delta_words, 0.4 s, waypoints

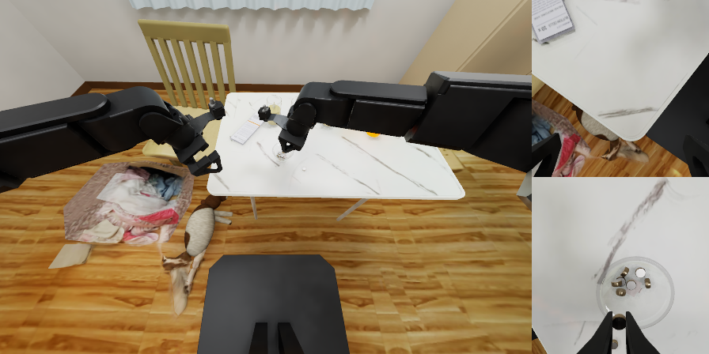R 59 400 330, -20 98 7, 37 1 93, 10. L -148 347 265, 28 94 19, 57 0 -82, 99. Base. Camera 468, 0 87 50, 100 0 0

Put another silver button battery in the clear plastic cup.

R left 12 down 19 away 12 cw 3 tipleft 1 close 4 L up 1 away 1 tipaway 1 open 1 B500500500
